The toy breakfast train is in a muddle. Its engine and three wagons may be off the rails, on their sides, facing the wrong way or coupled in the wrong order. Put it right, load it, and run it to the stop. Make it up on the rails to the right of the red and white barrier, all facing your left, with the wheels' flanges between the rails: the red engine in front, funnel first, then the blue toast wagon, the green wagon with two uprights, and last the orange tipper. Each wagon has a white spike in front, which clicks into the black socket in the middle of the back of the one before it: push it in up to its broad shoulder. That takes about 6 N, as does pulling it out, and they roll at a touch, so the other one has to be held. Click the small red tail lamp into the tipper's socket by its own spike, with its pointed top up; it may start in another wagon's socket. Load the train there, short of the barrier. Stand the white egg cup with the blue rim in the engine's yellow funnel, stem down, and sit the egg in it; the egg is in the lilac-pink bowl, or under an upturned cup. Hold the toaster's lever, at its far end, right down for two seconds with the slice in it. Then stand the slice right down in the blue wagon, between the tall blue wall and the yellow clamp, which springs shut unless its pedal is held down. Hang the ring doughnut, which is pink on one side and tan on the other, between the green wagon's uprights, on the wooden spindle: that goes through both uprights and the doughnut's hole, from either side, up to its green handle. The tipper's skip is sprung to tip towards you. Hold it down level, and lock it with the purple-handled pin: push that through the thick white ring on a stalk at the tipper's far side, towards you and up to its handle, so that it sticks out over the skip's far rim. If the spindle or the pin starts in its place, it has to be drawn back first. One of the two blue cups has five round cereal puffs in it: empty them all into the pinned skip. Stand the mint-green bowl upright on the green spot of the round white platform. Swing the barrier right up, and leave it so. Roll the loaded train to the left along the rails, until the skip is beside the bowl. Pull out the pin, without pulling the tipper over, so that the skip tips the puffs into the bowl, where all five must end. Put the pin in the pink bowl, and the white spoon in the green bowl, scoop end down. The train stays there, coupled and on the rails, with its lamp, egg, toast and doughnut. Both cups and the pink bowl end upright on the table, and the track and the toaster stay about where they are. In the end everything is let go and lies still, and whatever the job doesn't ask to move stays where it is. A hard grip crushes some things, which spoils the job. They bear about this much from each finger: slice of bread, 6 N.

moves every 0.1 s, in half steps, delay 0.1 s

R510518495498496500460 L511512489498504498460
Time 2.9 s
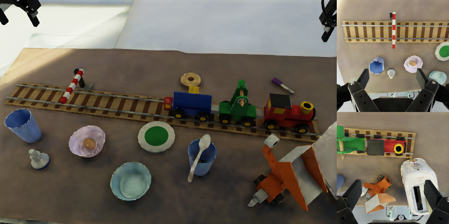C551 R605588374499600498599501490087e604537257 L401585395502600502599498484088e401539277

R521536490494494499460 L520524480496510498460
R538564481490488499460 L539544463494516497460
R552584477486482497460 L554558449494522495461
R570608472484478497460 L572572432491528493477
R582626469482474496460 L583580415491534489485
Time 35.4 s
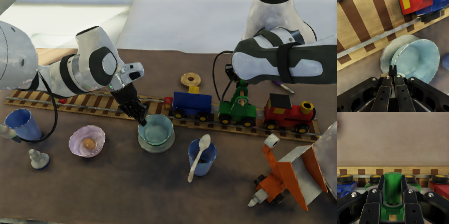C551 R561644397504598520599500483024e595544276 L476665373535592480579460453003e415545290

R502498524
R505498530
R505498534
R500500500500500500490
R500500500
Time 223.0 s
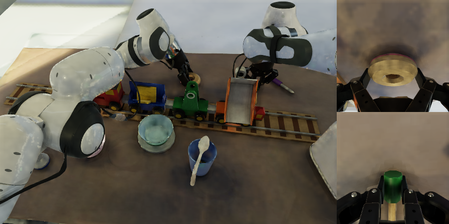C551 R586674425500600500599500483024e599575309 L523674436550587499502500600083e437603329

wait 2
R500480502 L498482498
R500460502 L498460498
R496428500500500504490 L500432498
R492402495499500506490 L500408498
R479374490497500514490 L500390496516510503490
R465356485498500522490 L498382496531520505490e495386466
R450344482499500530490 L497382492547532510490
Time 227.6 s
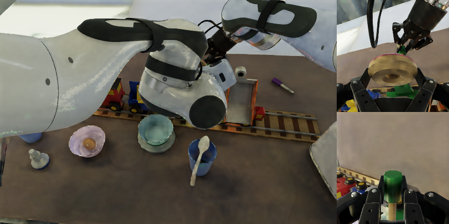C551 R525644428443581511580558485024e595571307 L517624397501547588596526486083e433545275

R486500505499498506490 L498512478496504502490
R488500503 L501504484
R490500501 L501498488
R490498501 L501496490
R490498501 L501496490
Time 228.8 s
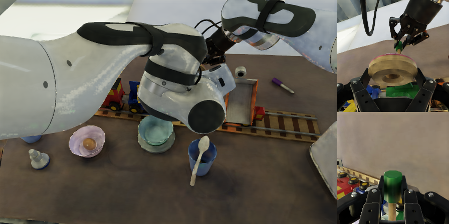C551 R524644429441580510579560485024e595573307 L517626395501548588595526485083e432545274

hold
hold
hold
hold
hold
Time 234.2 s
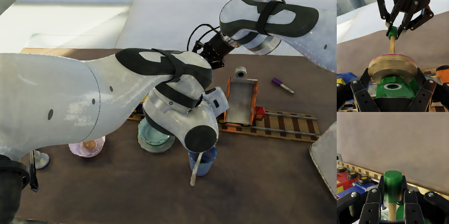C551 R522645422441580510578560485024e595567304 L517645394502548588595526484083e441550277

R501496486
R501496484
R502496482
R502496480
R502496478
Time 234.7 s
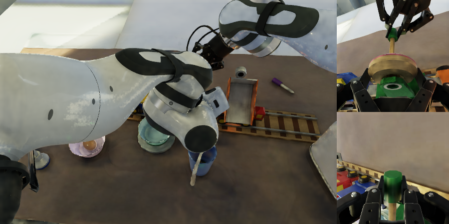C551 R521645421440580510578561485024e596566303 L517645394502548588595526484083e441550277

R500496476
R500496476
R498498474
R498498472
R498500472
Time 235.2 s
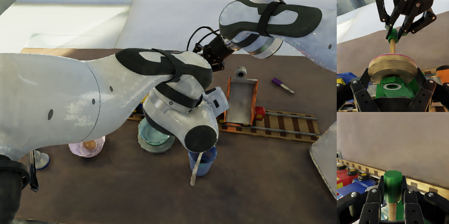C551 R521644419440580511578561485024e596564301 L517645394502548588595526484083e441550277

R495500470
R497500470
R498500474
R500500474
R500500474
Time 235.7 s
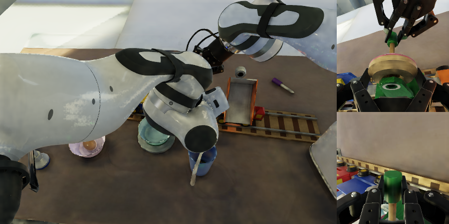C551 R520644415440580510578561485024e596562299 L517645394502548588595526484083e441550277

R502500476
R502500474
R502500474
R502500476
R502500474
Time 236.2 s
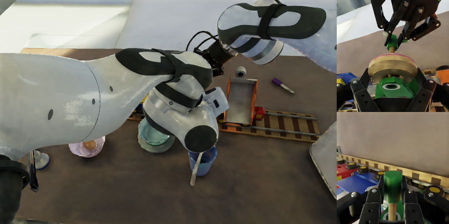C551 R520644412440579510578561485024e596559297 L517645394502548588595526484083e441550277

R502500474
R502500476
R502500474
R502500474500498498490
R502500476
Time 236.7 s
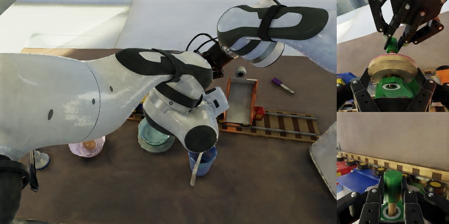C551 R519644409440580510578561485024e596557295 L517645394502548588595526484083e441550277

R502500476
R500500474
R500500476
R502500474
R502500474
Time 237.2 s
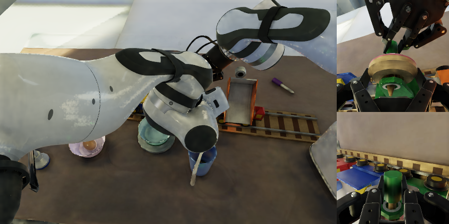C551 R518644406440580510578560486024e596556293 L517645394502548588595526484083e441550277

R502500476
R502500480
R503500486
R503500490
R503500492
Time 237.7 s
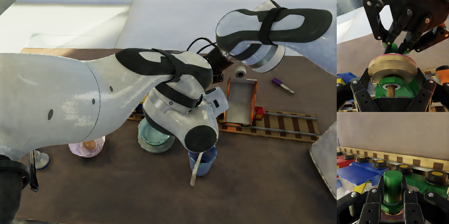C551 R518644403441580510578560486024e596554291 L517645394502548588595526484083e441550277

R503500492
R503500492
R503500492
R503500492
R503500492
R501500492
R499500494
R499502494
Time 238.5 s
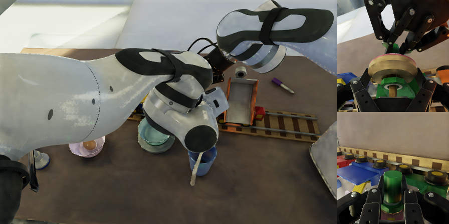C551 R519644403441580510579560486024e596554290 L517645395502548588595526484083e441550277

R497502494
R497502494
R497502494
R497502494498498500522 L500498498500500500514
R497502494498498500522 L500498498500500500505
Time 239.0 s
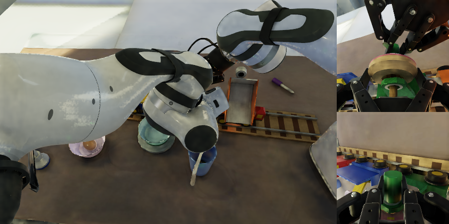C551 R519644403441580510579560486024e596554290 L517645395502548588595526484083e441550277

R497502494498498500522 L500498498500500500505
R498500498500498500513 L500500498
R501492506
R501488510
R501490510
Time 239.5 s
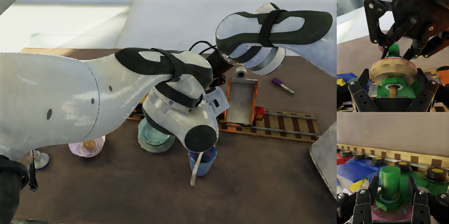C551 R518645401441580509579560487046e596553290 L517645395502548588595526484088e441550277

R501490510
R501492510
R501492510
R501492510
R501492510
R513476507 L498492480
R525462506 L499482462
R545440504 L497458440498504504500
R560424503500498498500 L495436422497506510500
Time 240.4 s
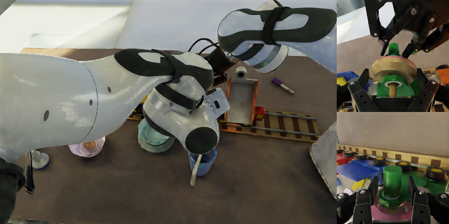C551 R520642402441580510579560487046e597552289 L517644392502548588595527484088e439549276

R583410513503490490500 L495410436494520529500
R601402525509484483500 L494394454490530545500
R620404540512478475500 L515408469487538557500
R633414553513474469500 L538428475487542563500
R644438562511472467500 L576466471488546565500
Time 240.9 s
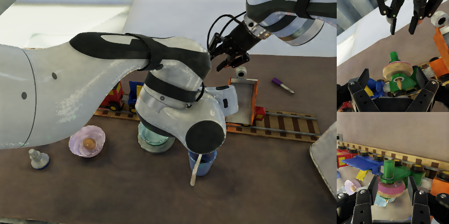C551 R536624404445583509583555496046e600548283 L519626383505550587581548468088e429543272

R651458569511470465500 L610494472490548567500
R657486579509470465500 L632510475492550567500
R660508587509470467500 L645518481494550567500
R659532593507470467500 L644524490496548565500
R659550595505468465500 L640528494495548561500
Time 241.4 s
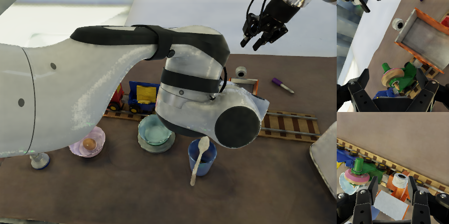C551 R565614412461592506591538517046e605551287 L536621375510557582538574444088e432544271

R652576591505466463500 L611540503496542552500
R644594588505466463500 L585550511496538547500
R625622578503466464500 L554556515495530537500
R612638569501466466500 L536558517494524529500
R595646558501468466500 L525542516493516515500
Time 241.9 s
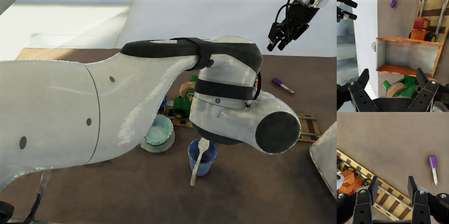C551 R592627423478597503590519540046e609562300 L551627372511560579497580440088e443550273

R585646555501470468500 L525528514493510507500
R573632552503474470500 L525516512492506501500
R564618549504478472500 L525512510494504499500
R552594546504482474500 L523514510494504497500
R544576542504486478500 L523516510494502497500
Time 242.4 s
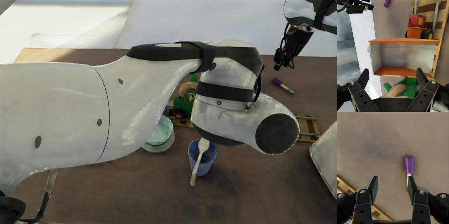C551 R605652427491600498583509556046e611573308 L551630373511560579489580441088e444551274

R531548537504490482500 L523516510494502497500
R523530532505494484500 L521516510494502497500
R519516529505498486500 L521516510494502497500
R514512527505498486500 L521516510494502497500
R514514525505500488500 L521516510494502497500
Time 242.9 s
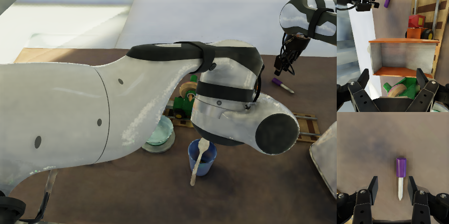C551 R608657429494600498580506560046e611577310 L551630373511560579489580441088e444551274

R514516523503500488500 L521516510494502497500
R516518523503500488500 L521514510494502499500
R516518523503500488500 L517512509
R516518523503500488500 L512506505
R516518523503500488500 L508502501
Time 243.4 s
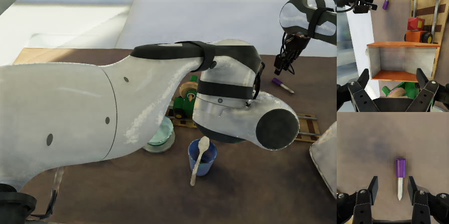C551 R608657429495600498580505560046e611577310 L553631374512562578490578439088e446552275

R514518523503500488500 L506500499
R510516521503500490500
R506512518503502494500
R505506514501502494500
R507502511
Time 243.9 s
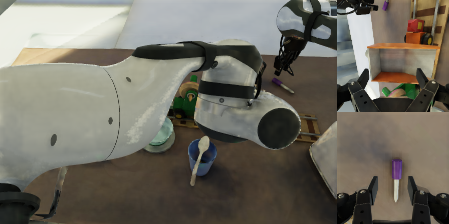C551 R609659431498600499579502561046e610579311 L554631374512562577490578439088e446553275

R505500510
R505502508
R505502506
R505504506
R505504506
R505504506
R505502506
R505502506
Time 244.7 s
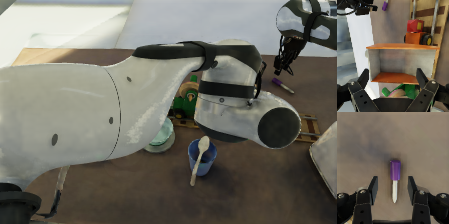C551 R610659431499600499579502561046e610579312 L554632374512562577490578438088e446553275

R504502504
R502502504
R504502502
hold
R502518502 L500500500500500500460
R502534502 L500500500500500500460
